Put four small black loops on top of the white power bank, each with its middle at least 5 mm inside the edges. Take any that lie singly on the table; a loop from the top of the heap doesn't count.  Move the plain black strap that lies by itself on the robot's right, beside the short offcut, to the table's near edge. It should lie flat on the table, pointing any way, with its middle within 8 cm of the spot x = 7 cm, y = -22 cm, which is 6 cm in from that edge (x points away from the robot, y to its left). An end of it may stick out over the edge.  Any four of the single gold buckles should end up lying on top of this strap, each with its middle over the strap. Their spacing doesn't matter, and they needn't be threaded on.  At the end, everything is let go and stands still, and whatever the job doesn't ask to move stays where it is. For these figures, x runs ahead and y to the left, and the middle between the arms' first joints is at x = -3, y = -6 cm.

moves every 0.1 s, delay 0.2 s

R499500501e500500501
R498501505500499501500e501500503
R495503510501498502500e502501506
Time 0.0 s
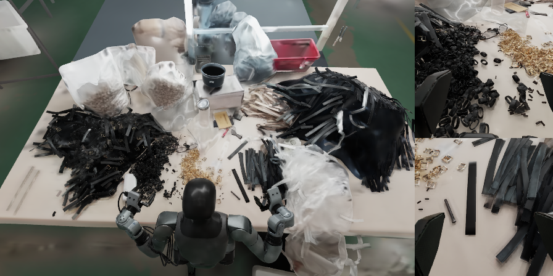C558 R571753328469559575594508533082e569748265 L434753334540527588591500459082e447763269

R492504515501496503500e504501509
R488506519501495503500e505501511
R485507523500494503500e507500514
R481509526500494504500e507500517
R479510527499494504500e507499519
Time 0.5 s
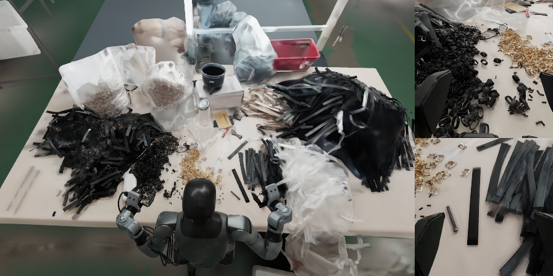C558 R568755334463557574592511537082e570749269 L434753334540527588591500459082e447763269

R475512527498494504500e507499520
R474513527497494503500e507497522
R472514526496494502500e507496523
R472516524495495501500e507495524
R472518522494496500500e506494524
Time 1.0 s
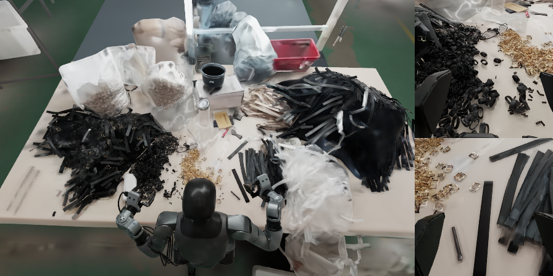C558 R558760347455556570588517544082e573748278 L434753334540527588591500459082e447763269

R473520518493497499500e505493523
R475521515492497497500e505492523
R479522511491499496500e504491522
R484522508490500494500e504490522
R488522505490501492500e503489520
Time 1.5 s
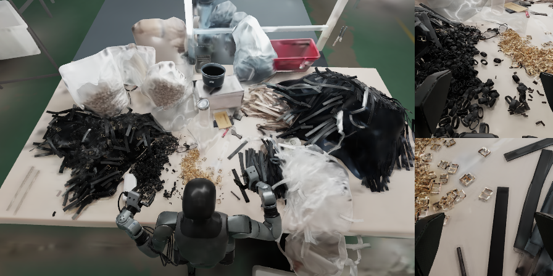C558 R548769355455564562587518545082e576746288 L434753334540527588591500459082e447763269

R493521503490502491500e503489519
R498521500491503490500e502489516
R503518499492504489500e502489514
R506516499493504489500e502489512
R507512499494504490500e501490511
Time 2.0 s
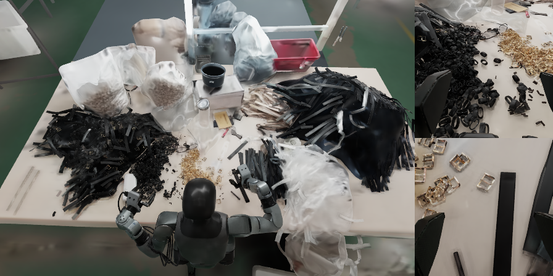C558 R545779356467579552591512540082e577741296 L434753334540527588591500459082e447763269

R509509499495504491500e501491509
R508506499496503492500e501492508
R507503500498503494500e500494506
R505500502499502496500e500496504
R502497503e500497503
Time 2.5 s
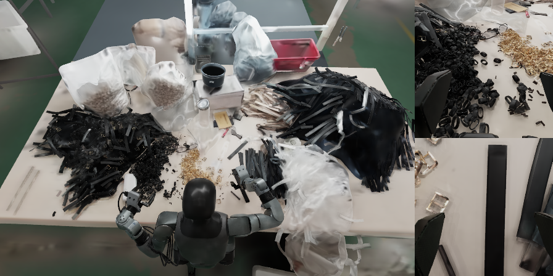C558 R549784355481587545594503534082e577738299 L434753334540527588591500459082e447763269

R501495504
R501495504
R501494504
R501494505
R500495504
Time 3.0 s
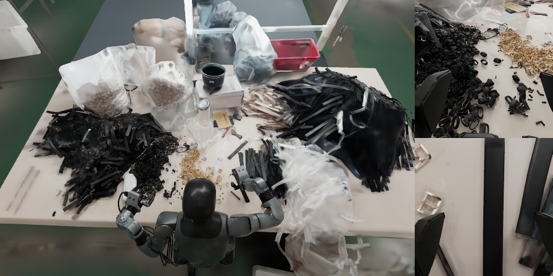C558 R550785354483588544594502533082e577737300 L434753334540527588591500459082e447763269

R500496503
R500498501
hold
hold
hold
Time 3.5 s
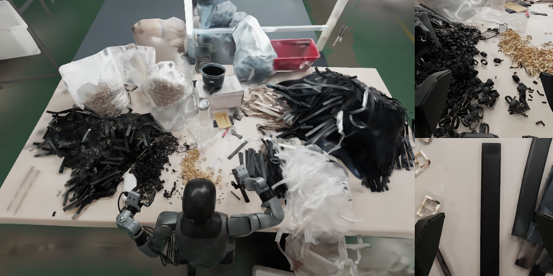C558 R550783355483587546594501534082e578737300 L434753334540527588591500459082e447763269

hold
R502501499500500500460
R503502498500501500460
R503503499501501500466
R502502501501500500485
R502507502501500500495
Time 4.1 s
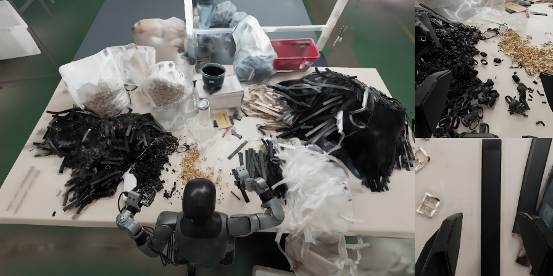C558 R550784354482588545594502533039e578737299 L434753334540527588591500459082e447763269

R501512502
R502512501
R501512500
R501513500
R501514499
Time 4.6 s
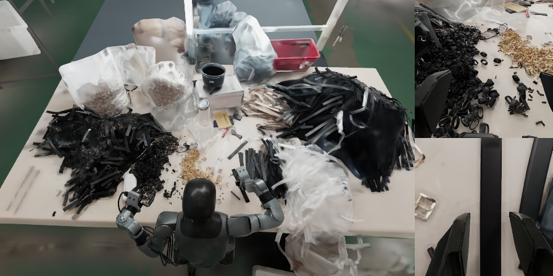C558 R550787355482587546594502533035e577739299 L434753334540527588591500459082e447763269

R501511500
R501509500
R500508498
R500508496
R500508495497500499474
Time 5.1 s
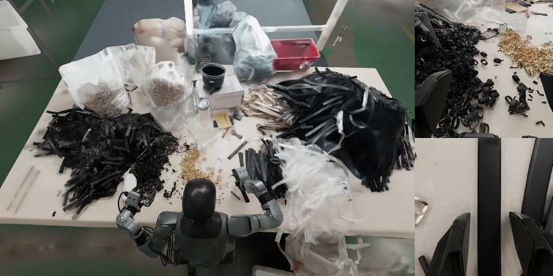C558 R550790356482586548595502532035e577740298 L434753334540527588591500459082e447763269

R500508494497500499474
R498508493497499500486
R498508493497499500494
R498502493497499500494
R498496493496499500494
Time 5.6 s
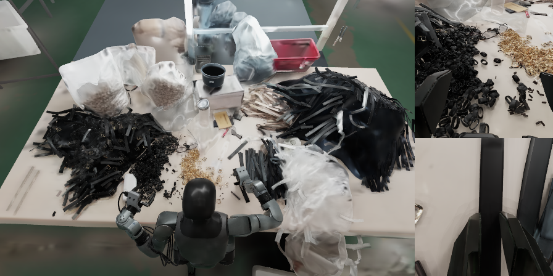C558 R551790357483585549595500532015e577740298 L434753334540527588591500459082e447763269

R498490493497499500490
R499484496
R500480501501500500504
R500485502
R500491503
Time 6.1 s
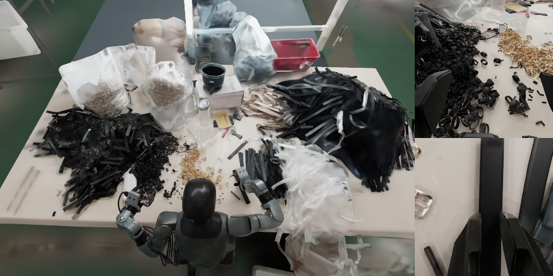C558 R550786354483588545594501533015e577739299 L434753334540527588591500459082e447763269

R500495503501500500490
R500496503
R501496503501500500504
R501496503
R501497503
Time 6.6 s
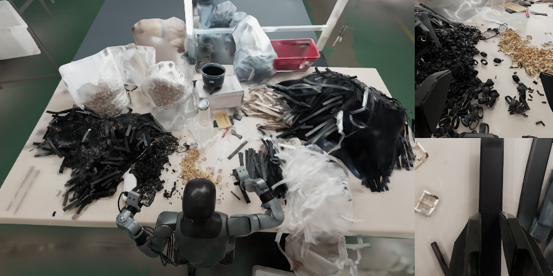C558 R550785354483588545594502533015e578737299 L434753334540527588591500459082e447763269

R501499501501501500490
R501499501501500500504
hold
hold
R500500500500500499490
